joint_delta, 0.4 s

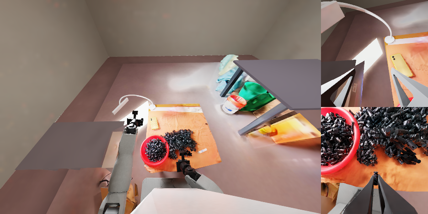R joints 23 -29 36 110 -46 -33 -39, 286 -93 81, 48 13 -87, 14 -99 -7, 10. L joints -5 8 0 -98 -1 39 -1, 607 289 224, 81 9 -58, 1 -99 -15, 89. Torso joints -345. Base. Camera 160 60 938, 64 1 -77, 0 -100 0

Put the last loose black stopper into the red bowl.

R441520561478518445536490
